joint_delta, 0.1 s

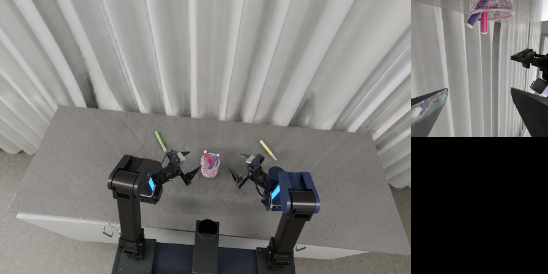R joints 2 110 23 76 -51 -6, 358 -108 207, 60 79 -14, -79 61 4, 83. L joints -9 118 24 81 43 9, 359 76 193, 61 -78 -13, 79 61 0, 83. Camera -91 14 1125, 52 1 -85, 6 -100 2

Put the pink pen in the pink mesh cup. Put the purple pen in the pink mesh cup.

R500500500500500500501 L531429475440533510501
